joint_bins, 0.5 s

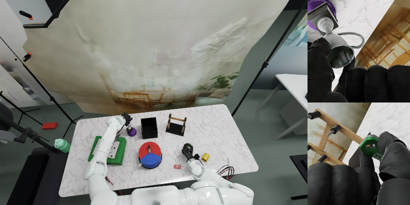R joints -96 -33 42 -96 -156 14 23, 416 -327 67, 73 -56 -39, -62 -79 -2, 27, tips 4 -117 200, 3 -157 198, -9 -122 125, 3 -126 100, 12 -120 79. L joints 39 -61 -48 -68 69 -32 -34, 632 190 191, 0 1 -100, 96 -28 -1, 36, tips -25 116 220, -21 161 201, -22 124 120, -8 125 110, 5 126 101. Camera -46 -7 1296, 62 -4 -78, -10 -99 -3

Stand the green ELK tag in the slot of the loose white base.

128 128 128 128 128 128 128 25 128 128 128 128 128 128 128 128 128 128 128 128 128 128 128 129 124 132 137 135 130 138 0 128 128 128 128 128 128 128 128 128 128 128 128 128 128 128
